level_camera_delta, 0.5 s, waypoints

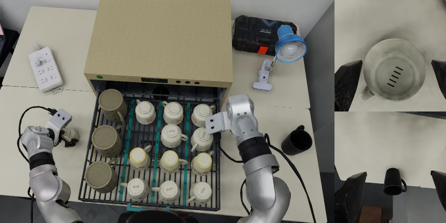R 210 743 260, 25 97 0, -8 2 100, 74. L -348 919 307, 24 91 34, 82 -1 -57, 78. Camera 958, 0 92 40, 100 0 0

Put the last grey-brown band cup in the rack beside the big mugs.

R500500500500500500499 L499505501499500500470
